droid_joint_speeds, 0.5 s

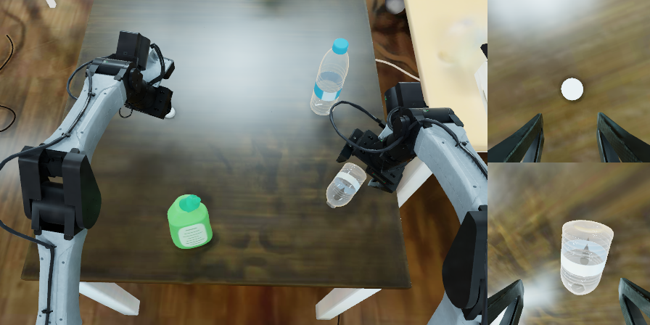R joints 4 110 86 -57 -16 36, 394 -235 97, 14 29 -95, -49 -81 -32, 84. L joints -8 141 127 -53 5 10, 566 216 67, 37 -15 -92, -33 -94 2, 49. Camera 2 1 883, 45 1 -89, 3 -100 1

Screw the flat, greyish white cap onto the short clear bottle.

[0.00, 0.00, 0.02, -0.01, 0.00, -0.01, 0.15, 0.00, 0.00, 0.00, 0.00, 0.00, 0.00, 0.49]
